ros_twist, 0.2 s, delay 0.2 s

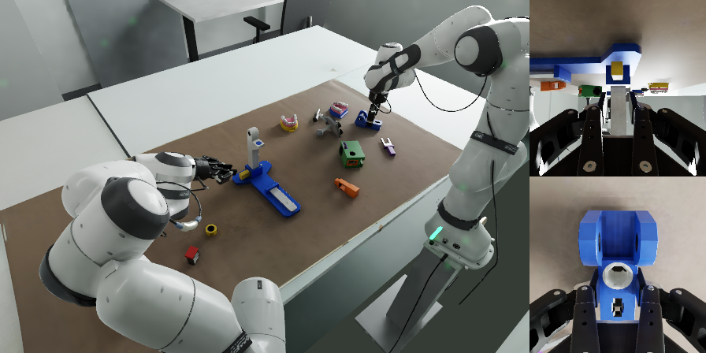R 509 -570 24, 0 0 -100, 45 -89 0, 37. L 555 128 88, -2 -87 -49, 100 -3 1, 30. Camera -175 522 868, 57 -42 -70, -59 -81 0

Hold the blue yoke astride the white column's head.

right_twist: {linear: {x: -0.012, y: 0.040, z: 0.116}, angular: {x: 0.05, y: 0.10, z: 0.31}}
right_gripper: {position: 0.000}
left_twist: {linear: {x: -0.082, y: 0.027, z: 0.214}, angular: {x: -0.35, y: -0.29, z: -0.49}}
left_gripper: {position: 0.031}
